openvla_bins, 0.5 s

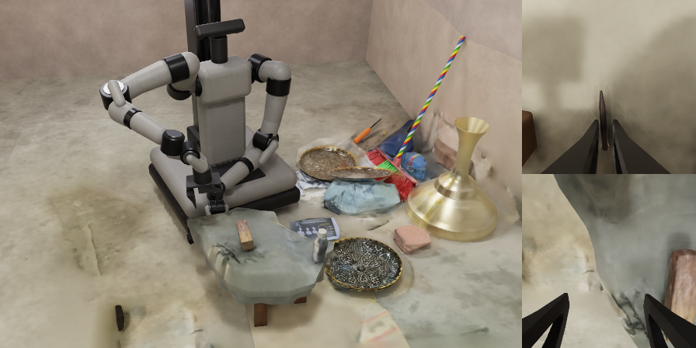R -172 92 1664, 4 84 55, 99 -11 10, 61. L -162 303 1967, -6 90 44, -22 -44 87, 12. Camera 1373, 0 -83 -56

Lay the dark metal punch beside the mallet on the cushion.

128 128 128 128 128 128 176 128 126 127 128 128 128 0
